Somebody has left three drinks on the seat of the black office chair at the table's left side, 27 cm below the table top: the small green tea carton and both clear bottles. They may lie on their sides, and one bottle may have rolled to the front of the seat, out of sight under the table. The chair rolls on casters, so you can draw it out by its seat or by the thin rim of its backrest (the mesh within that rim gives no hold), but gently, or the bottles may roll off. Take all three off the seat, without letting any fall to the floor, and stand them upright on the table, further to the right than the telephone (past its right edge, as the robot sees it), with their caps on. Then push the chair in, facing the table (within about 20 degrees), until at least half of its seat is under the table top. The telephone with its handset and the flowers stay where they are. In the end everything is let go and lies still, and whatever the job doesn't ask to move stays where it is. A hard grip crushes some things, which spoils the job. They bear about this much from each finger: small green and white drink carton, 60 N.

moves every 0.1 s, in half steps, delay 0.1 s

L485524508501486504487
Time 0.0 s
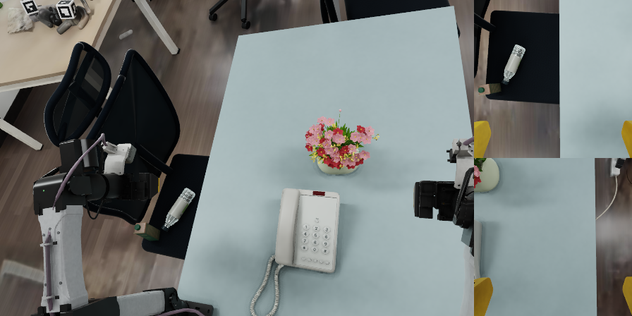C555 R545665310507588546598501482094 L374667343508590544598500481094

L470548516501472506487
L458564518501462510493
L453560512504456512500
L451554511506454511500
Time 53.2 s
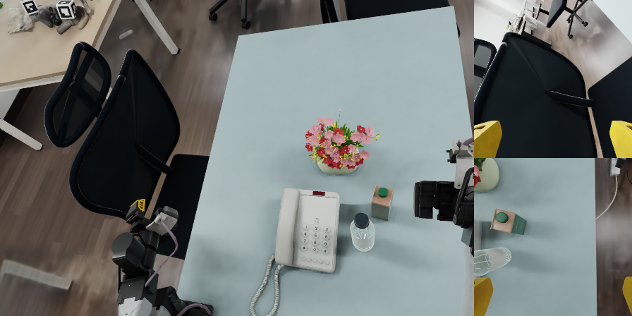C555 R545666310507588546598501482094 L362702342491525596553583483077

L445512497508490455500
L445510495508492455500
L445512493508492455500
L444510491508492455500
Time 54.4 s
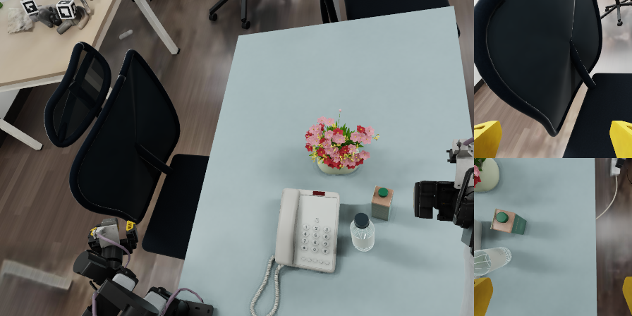C555 R545666310507588546598501482094 L322710335469525592590538520077

L434482503520498469500
L430484503520498469500
L428484503518498471500
L427488512519498473500
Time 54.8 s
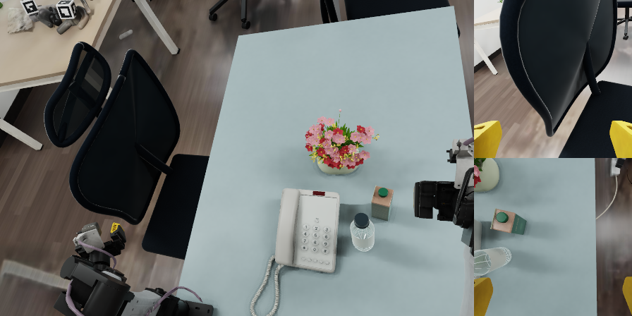C555 R545666310507588546598501482094 L308711333466523591593519531077

L424488520521498475500
L424492522519498475500
L446492515515498480500
L461488525512502486500
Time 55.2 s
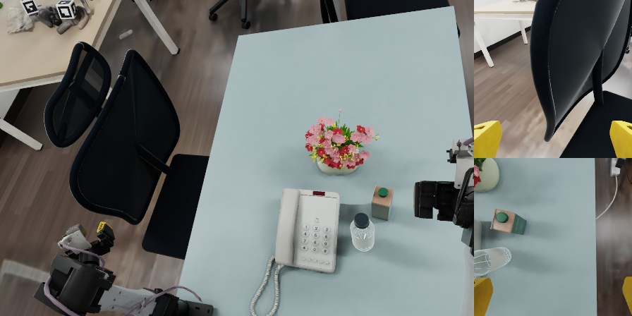C555 R545666310507588546598501482094 L297713335464521591593505536077

L470488534509504493500
L471490540508504497500
L477490539506504499500
L478490535
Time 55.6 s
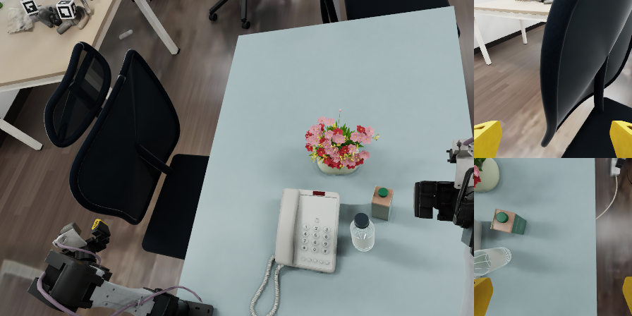C555 R545666310507588546598501482094 L294713339464520591593501536077

L480488529
L479488527
L481488527504502501500
L482490529
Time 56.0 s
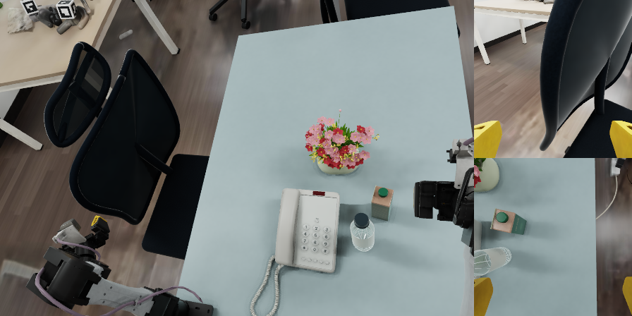C555 R545666310507588546598501482094 L292714342464520591593500537077

L483488526
L485488522
L488486516
L490486513
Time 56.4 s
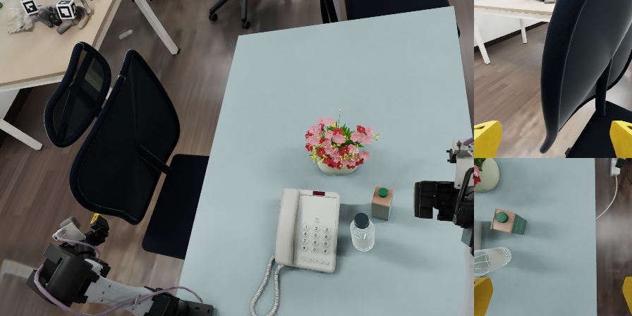C555 R545666310507588546598501482094 L291714343464520591593500537077

L492486513
L492486515
L492486513
L495490511
L499494506
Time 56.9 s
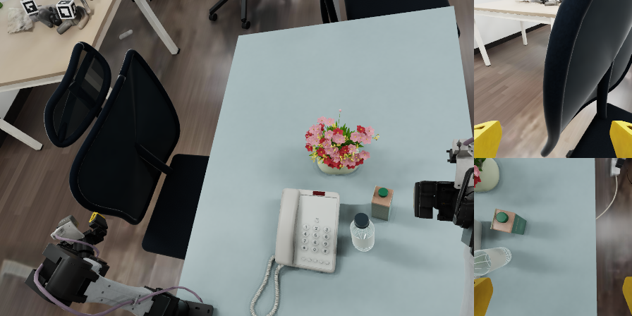C555 R545666310507588546598501482094 L290713344464519591593501537077

L503498506
L503498504
L503500504
L502500502
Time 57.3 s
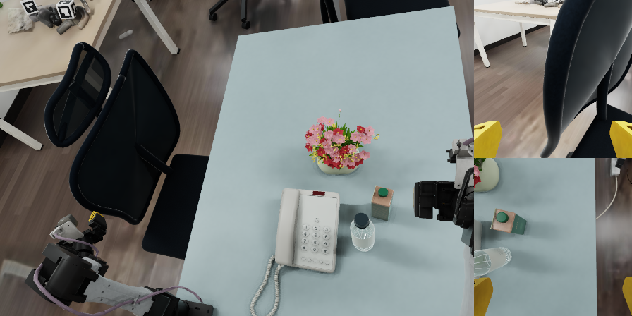C555 R545666310507588546598501482094 L290713345464518592593500536077

hold
hold
L492504527
L481510551502500498500
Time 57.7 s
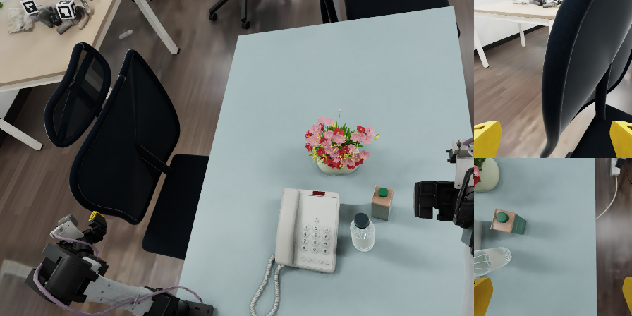C555 R545666310507588546598501482094 L290713346466518592594500535077

L474514562
L475512538500494498500
L473508528500490498500
L475506525498490500500
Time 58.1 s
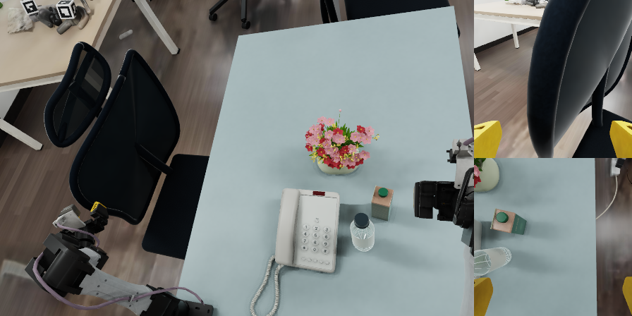C555 R545666310507588546598501482094 L288714355469517593595499532077

L475506527498492500500
L479508523498492500500
L480510515498492498500
L481512513497492496500
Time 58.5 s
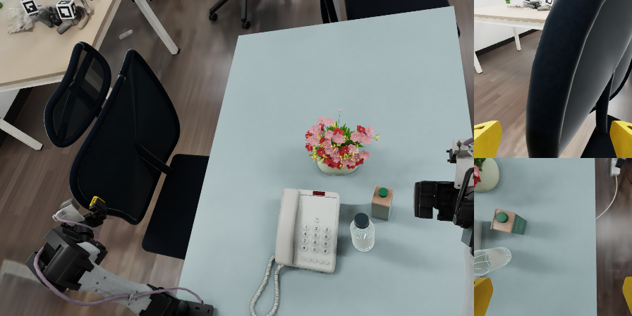C555 R545666310507588546598501482094 L285714361468516593594501533077

L483512510498492498500
L483512510498494498500
L485514510497494496500
L485510508498494498500
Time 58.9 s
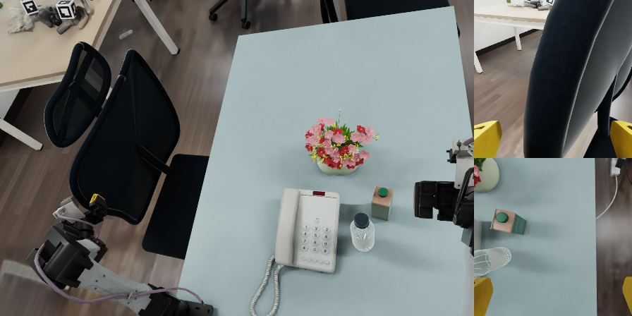C555 R545666310507588546598501482094 L284715363467516593594500533077

L488508504498494498500
L492508499498494498500
L491508495496494497500
L492510497496494497500
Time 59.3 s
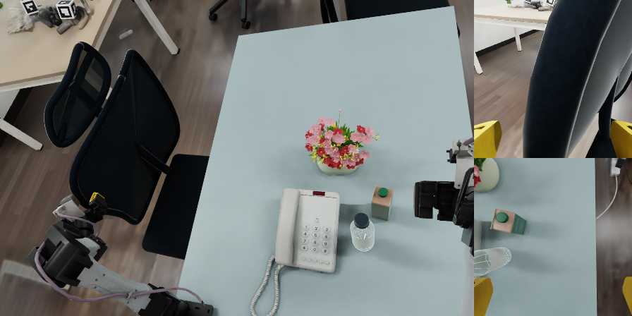C555 R545666310507588546598501482094 L283715364467516593594500533077

L494504497
L494498499
hold
hold
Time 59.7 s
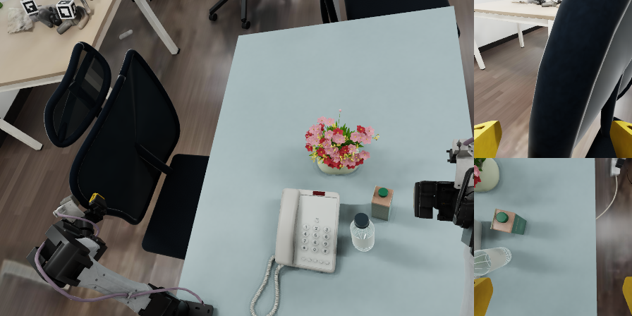C555 R545666310507588546598501482094 L283716364465518592593500536077

hold
hold
L502498500500500502460
L502498500502500502460
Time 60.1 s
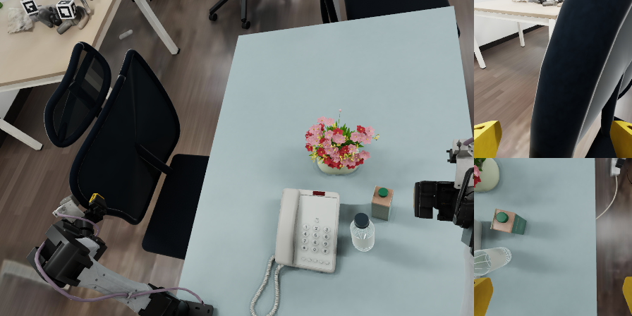C555 R545666310507588546598501482094 L282717364465519592593499536068

L502498500500500502460
L502498500500500500461
L502500500500500500469
L502500500502500498470
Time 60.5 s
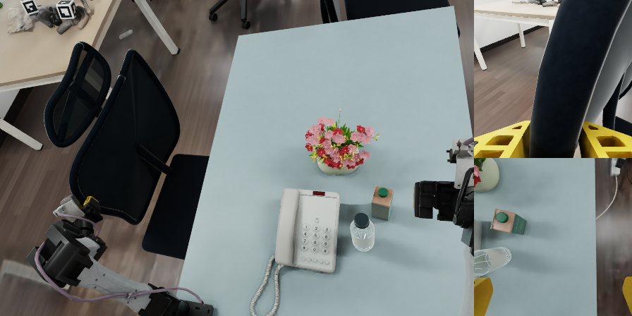C555 R545666310507588546598501482094 L282716364465518592593501536031

L502500500502500498470
L496500501
L490500501
L488500502
L482500502
L476498505
L476498505
L480498505
L486500502
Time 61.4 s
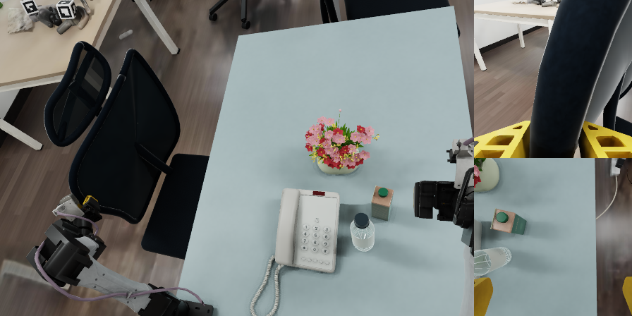C555 R545666310507588546598501482094 L281716365465518592594501535030

L488500500
L488500500
L488500500
L488500500
L490498497
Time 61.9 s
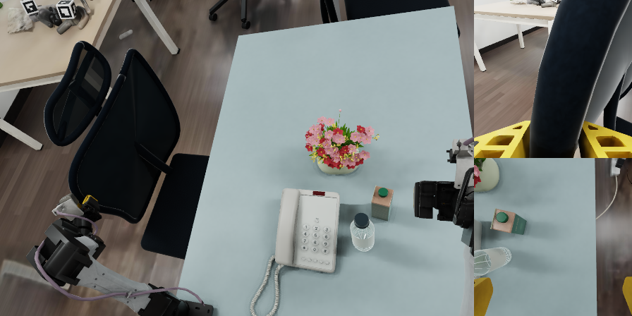C555 R545666310507588546598501482094 L281716365466518592594502535030

L494500497
L495498495
L495500495
L496500497
L496500497
L496498497
L497500496
L497498496
L497498496
L497498496
hold
L497500496
L498500498
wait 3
L494498499
L492498499
L486498500502500498490
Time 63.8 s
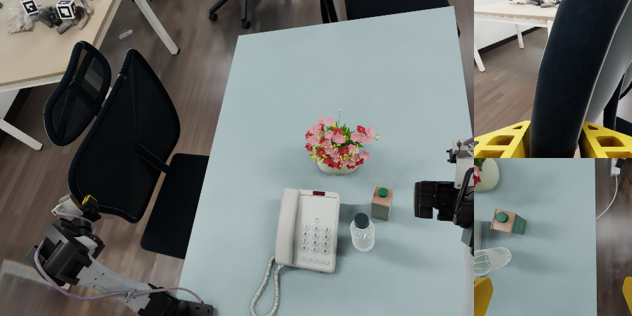C555 R545666310507588546598501482094 L280716365466518592594501534030

L480498501502502498490
L472498502
L468498502502502498490
L464498501500504498490
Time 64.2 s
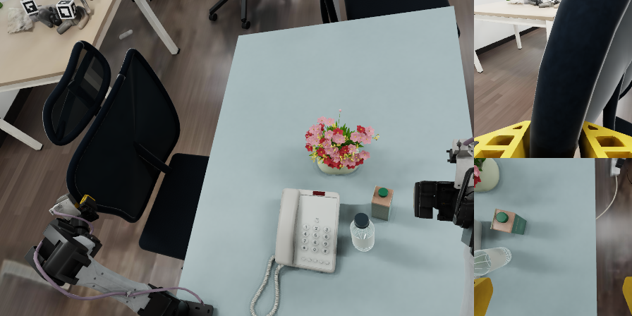C555 R545666310507588546598501482094 L277716366468518593595501532030

L460498501
L454498502502504500490
L450498503502504500490
L444498503502504500490
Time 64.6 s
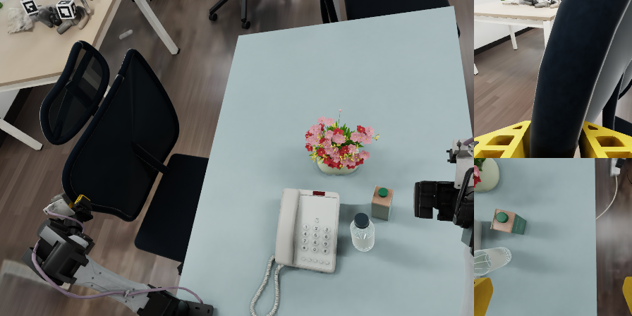C555 R545666310507588546598501482094 L272716367472518594596501528030

L440498502500504498490
L436498500500504498490
L433498499500504500490
L433498499502502500490
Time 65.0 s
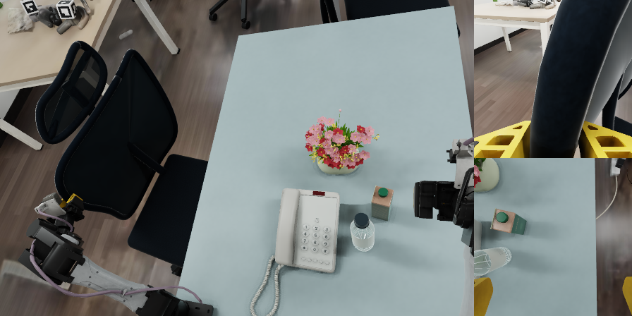C555 R545666310507588546598501482094 L264716369478518596597501523030

L433498499500502500490
L435500498500502498490
L435498498
L439498498500500500490
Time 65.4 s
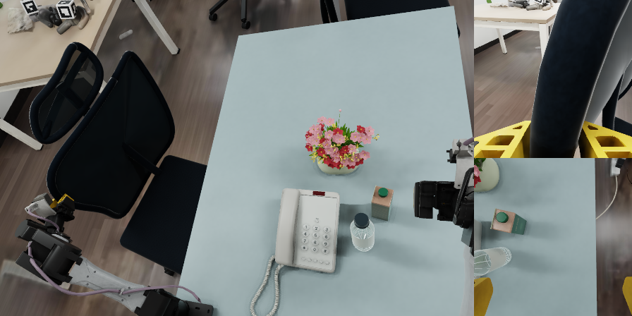C555 R545666310507588546598501482094 L254716371482518597598501518030

L443498497
L445498497500498500490
L447500497500498498490
L449498497500498498490
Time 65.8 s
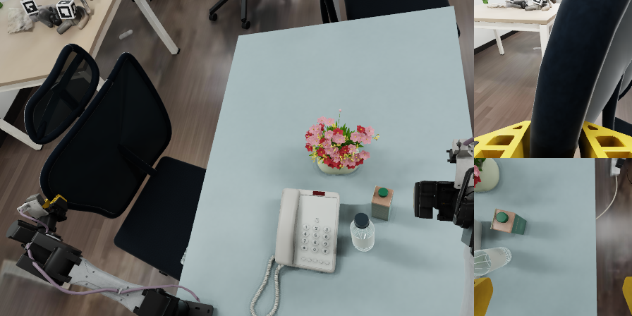C555 R545666310507588546598501482094 L247716372485517597599501515030

L453498496500498500490
L457500496
L459500495500498498490
L469500494
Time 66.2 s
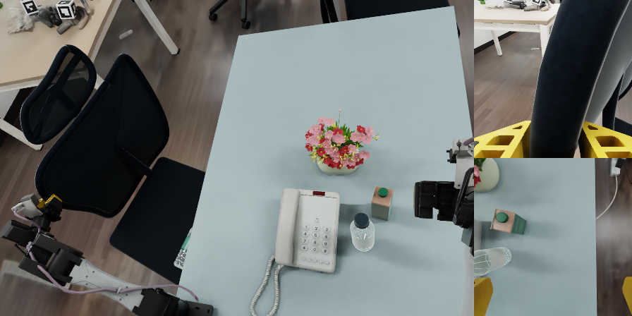C555 R545666310507588546598501482094 L241716373488517598599501512030

L473498492
L475500493
L477498493
L475498493
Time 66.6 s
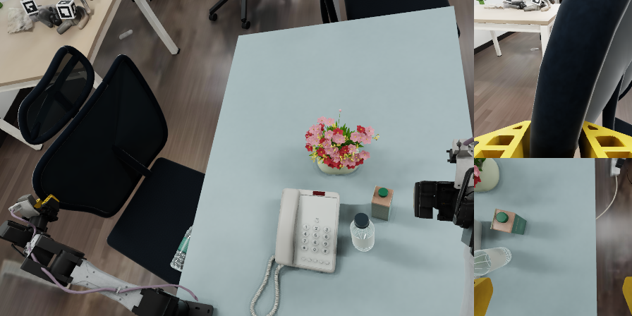C555 R545666310507588546598501482094 L238716373489517598599501511030

L475498493500496500490
L475498493
L475498493
L479498491
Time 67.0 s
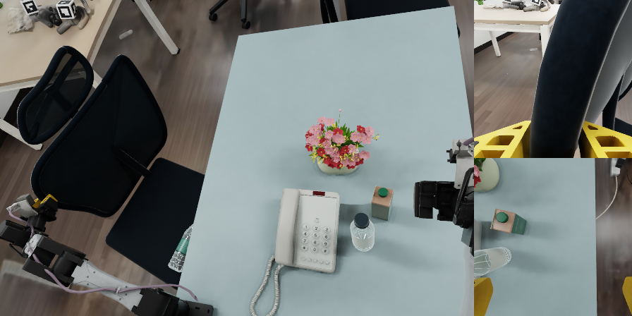C555 R545666310507588546598501482094 L236716373489517598599501511030

L481498490
L485498490
L485498490
L485498490
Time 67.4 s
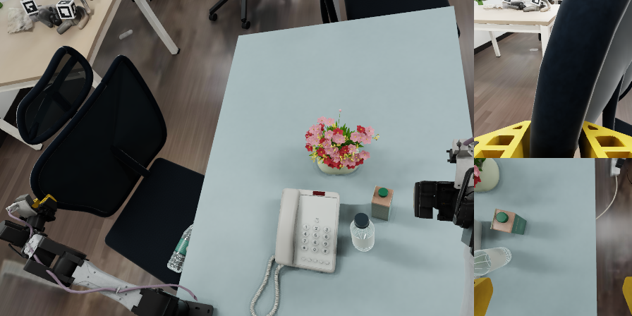C555 R545666310507588546598501482094 L235716374490517598599501510030

L485498492
L487498492
L487498492
L487498492
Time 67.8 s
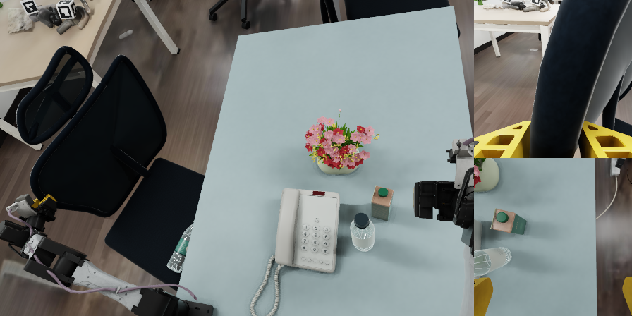C555 R545666310507588546598501482094 L235716374490517598599501510030

L487498492
L489498491
L489498491
L489498491
L489498491
L489498491
L489498491
L489498491
L489498491498496498540
L489498491498496498540
L491498493499496504531
L515508518498506514500
L518510526496508519500
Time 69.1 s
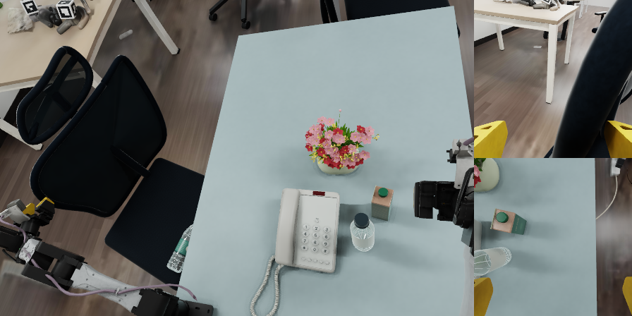C555 R545666310507588546598501482094 L231715369486517597598492516069

L518510526496508517500
L517510524496506517500
L513510519496506515500
L512512517497504510500
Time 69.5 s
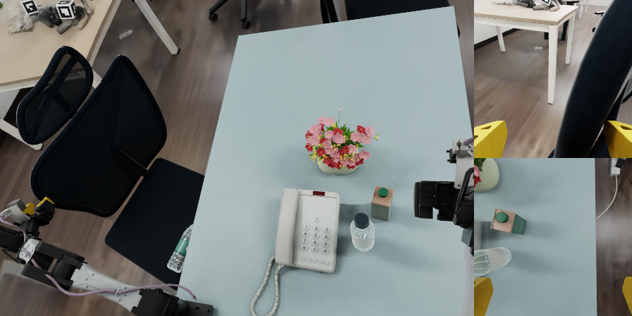C555 R545666310507588546598501482094 L231715369485517597599495516069

L512512515497504506500
L511512511
L509510507
L508510499499504496500
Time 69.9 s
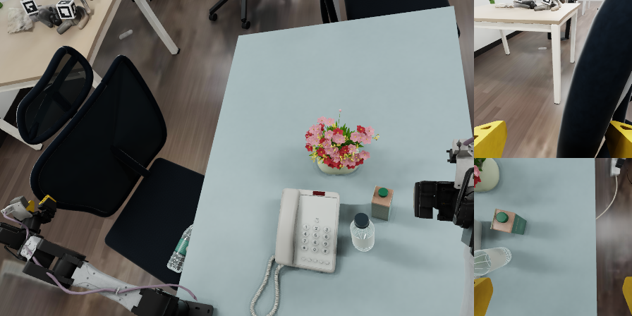C555 R545666310507588546598501482094 L231715372484518597599502516069

L505508493501504494500
L505508493501504494500
L505506493501504496500
L506506497501504496500
